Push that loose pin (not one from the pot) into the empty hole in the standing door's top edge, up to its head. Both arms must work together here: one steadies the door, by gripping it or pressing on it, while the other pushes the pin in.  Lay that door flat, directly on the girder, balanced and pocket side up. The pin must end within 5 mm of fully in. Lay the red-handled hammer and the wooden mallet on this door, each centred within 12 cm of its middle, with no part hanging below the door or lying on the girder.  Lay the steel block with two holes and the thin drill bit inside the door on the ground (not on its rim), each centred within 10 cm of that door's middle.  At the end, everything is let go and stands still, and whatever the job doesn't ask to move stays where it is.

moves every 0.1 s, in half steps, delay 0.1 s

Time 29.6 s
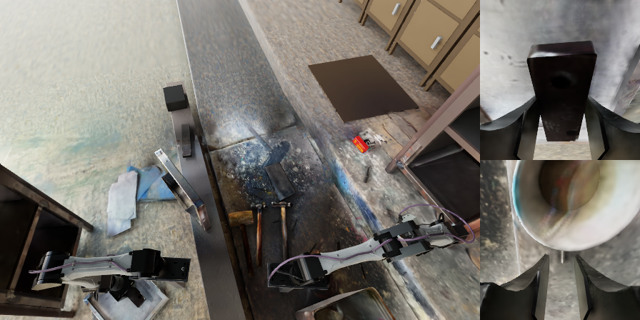C557 R693780322508597524588482543029 L374833283494600506561498579048

R505530508
R507522508
R509518507500498494500
R507518508
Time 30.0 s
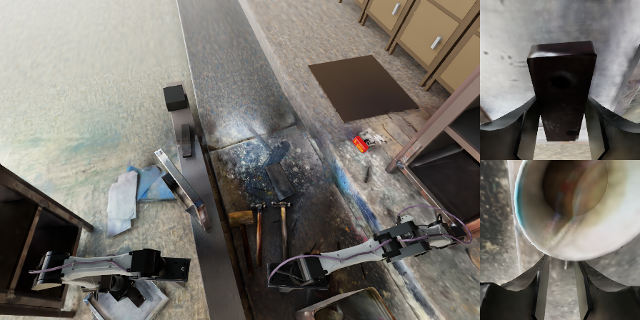C557 R693782322507597524589483543029 L374833283494600506561498579048

R507518508
R502518506
R498516506
R496516504
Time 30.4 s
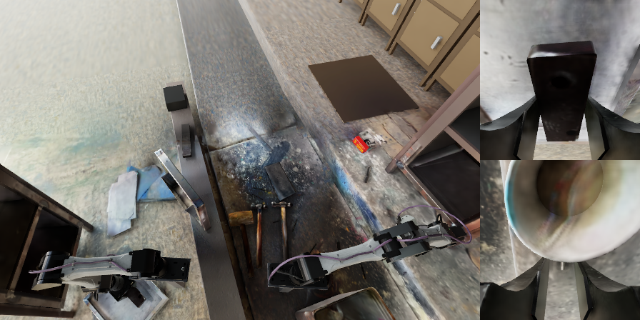C557 R694782322509597524588481543029 L374833283494600506561498579048

R496516504
R496516504
R496518504498498500490
R496520504498498500490
R496520504498498500486
R494518504498498500491
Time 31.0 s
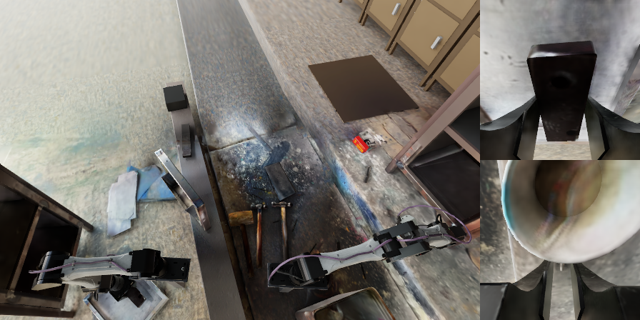C557 R694783322510596524588480543018 L374833283494600506561498579048

R494518502498498502494
R492516503
R492516503
R492516503
R492516503498498502488
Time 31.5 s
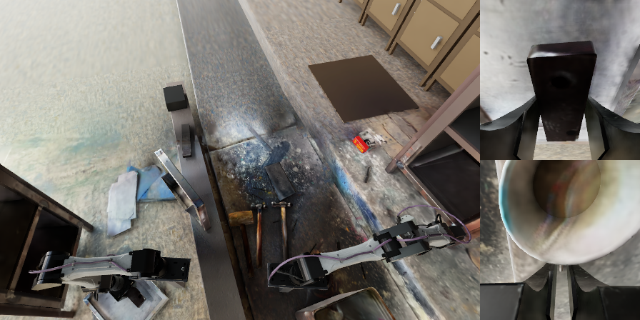C557 R695783322510596524588480543012 L374833283494600506561498579048

R492516503498498502488
R494514500
R494514500
R494514500
R496500498
R498486494
R497472492
R501458490
R499438484
R496418478
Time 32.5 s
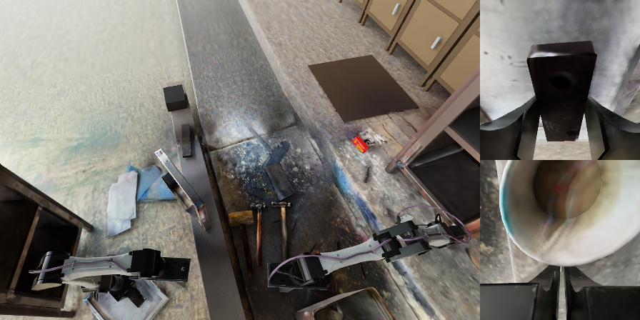C557 R695783323510597524588480543004 L374833283494600506561498579048

R490398473
R484378469
R494378472
R510384477501502492496
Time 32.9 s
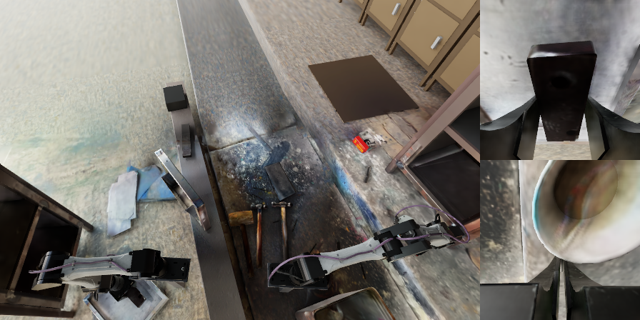C557 R691781322506597523588484545004 L374833283494600506561498579048

R517398481503502492496
R513412483502502494496
R513416485502502494496
R513416485502502494496
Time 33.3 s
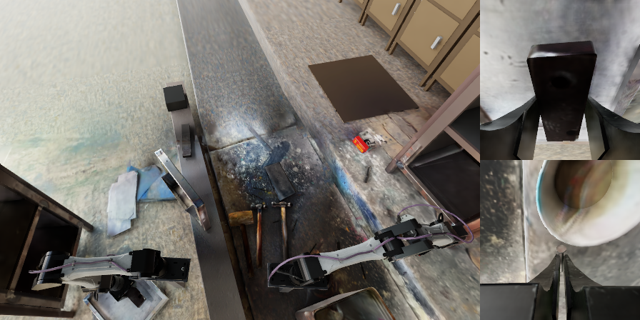C557 R690778321506597523588484545004 L374833283494600506561498579048

R517416487503502492496
R522422492503500490496
R518440501503500490496
R511468507502498494496
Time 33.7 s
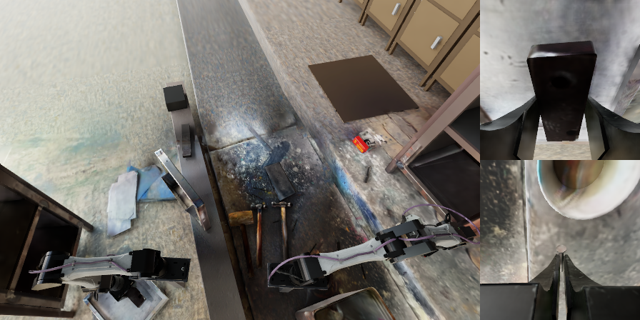C557 R692770318508597523588483544004 L374833283494600506561498579048

R503494508
R498508506
R500510504
R500510504
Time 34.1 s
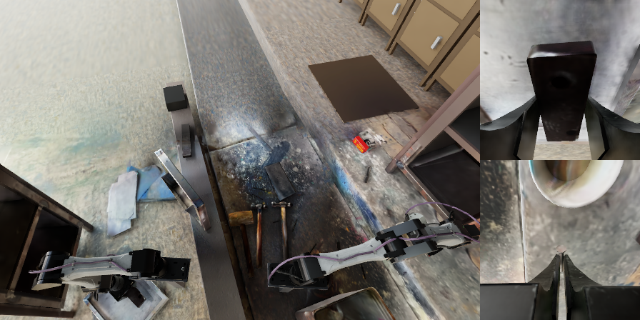C557 R693767318510597523588481544004 L374833283494600506561498579048

R500510504
R500510502
R500510500
R500510500
R498512500
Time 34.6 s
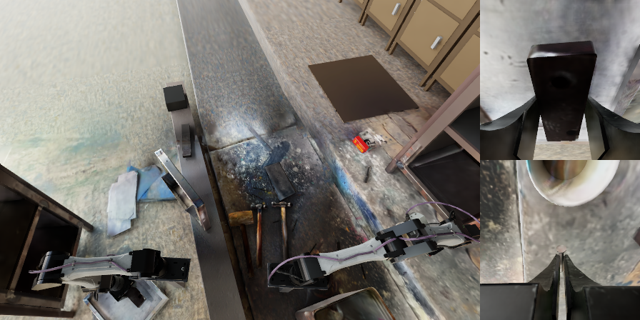C557 R693766318510597523587480544004 L374833283494600506561498579048

R496514500
R496514500
R496514500
R496512500
R496512500
R496512500
R498510500
R498508500
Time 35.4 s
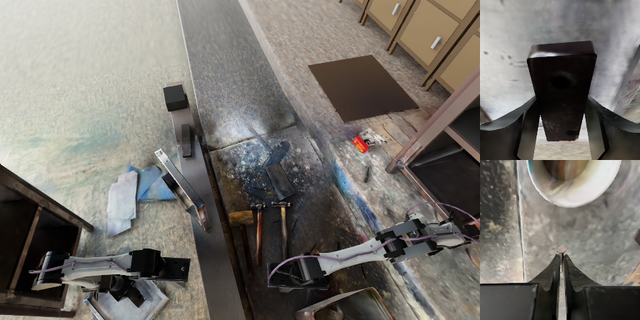C557 R693767318510597523588481544004 L374833283494600506561498579048

hold
hold
hold
R492488499 L500518500
R484476497 L500534500
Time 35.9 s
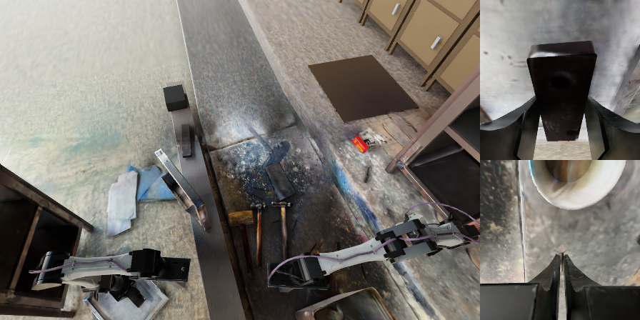C557 R693768318509597523588481544004 L374833283494600506561498579048

R475462494 L502548500
R484426497503500492496 L510556499
R498390506505500482496 L512550501
R505374516508500477496 L514542501
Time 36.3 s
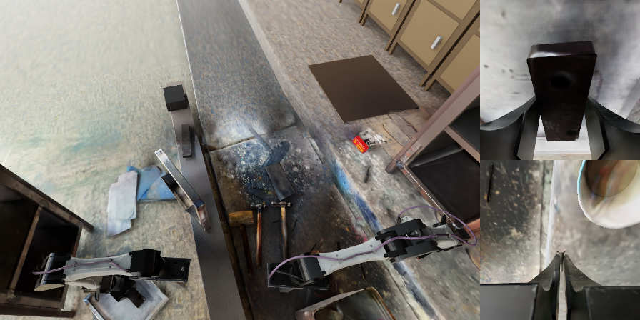C557 R684772316500598522589490544004 L372838282494600506561499579048

R507384546512500477496 L510530501
R501406572515500479496 L506520500
R496424590517500481496 L506514500
R495436601519502483496 L506512500498500500519
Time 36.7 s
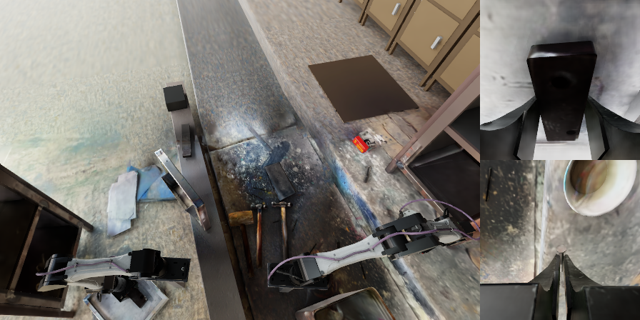C557 R682762321506597525588483545004 L373841283495600506561498579048

R503434600521504482496 L508512499498500500520
R511432599521506480496 L508512499500500500518
R515432577519506483496 L506512502
R509432578519506485496 L508510501
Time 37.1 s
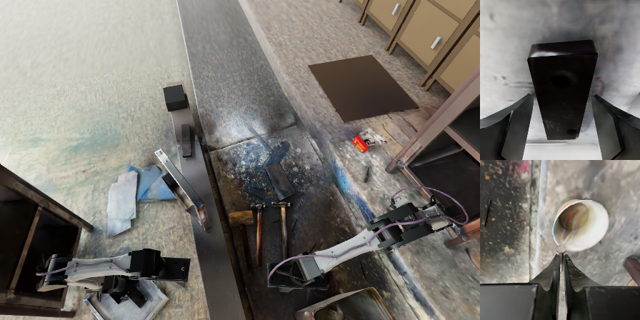C557 R679761338507594532586478546004 L373841282495600506561498579066

R506430582521506484496 L510510501
R502428592523504484496 L508508501
R502430582521504484496 L508508501
R500428584523502484496 L508508501
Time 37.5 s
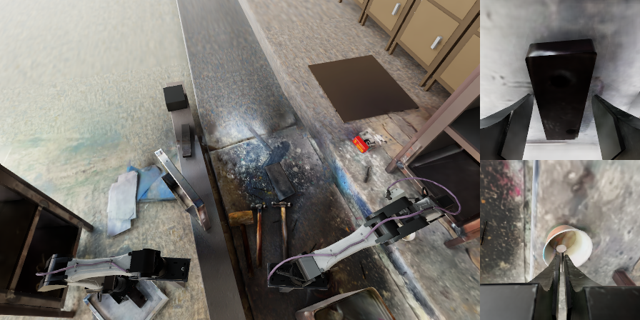C557 R677760347508593537586475544004 L374841282495600506561498579066

R496426584523504486496 L508508501
R495424593525504486496 L508508501
R500424580523502486496 L508508501
R494424583525502488496 L508508501
